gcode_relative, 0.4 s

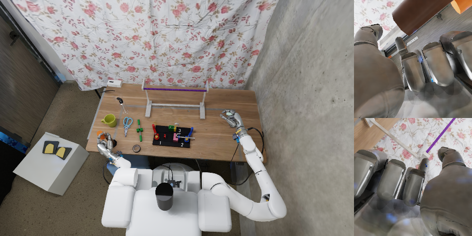R 488 -316 349, 42 86 -28, -82 49 30, 22, tips -59 -145 235, -56 -174 235, -29 -143 139, -8 -144 135, 11 -149 126. L 377 504 185, 100 5 -1, -5 100 -6, 24, tips -63 150 220, -63 185 222, -33 154 124, -12 156 120, 8 162 113. Camera -193 -43 1420, 51 2 -86, 5 -100 0

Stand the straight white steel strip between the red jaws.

T1 G91 G1 X0.0 Y0.0 Z0.0 A0.0 B0.0 C0.0 S24.0
T2 G91 G1 X0.1 Y-0.6 Z0.0 A0.0 B-0.1 C0.1 S0.0
T2 M100 (thumb) 6.1 10.2 -4.4
T2 M100 (index) 5.4 -13.5 -4.5
